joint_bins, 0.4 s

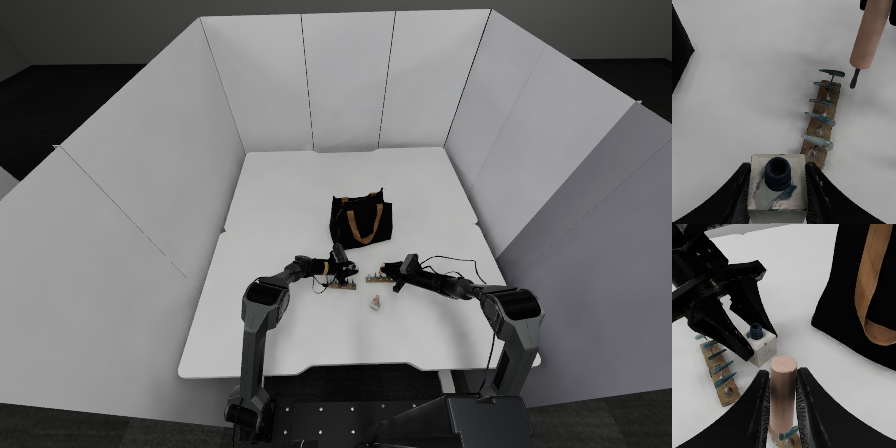R joints 9 115 -52 -63 -53 28, 413 -89 134, 51 80 -33, 84 -54 -1, 13. L joints -15 131 -82 94 -45 -55, 449 20 72, 25 -81 -53, -96 -29 0, 27. Camera -56 78 963, 63 0 -78, -1 -100 -2

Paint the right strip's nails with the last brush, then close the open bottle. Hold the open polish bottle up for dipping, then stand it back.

126 143 123 131 122 118 0 128 128 128 128 128 128 0
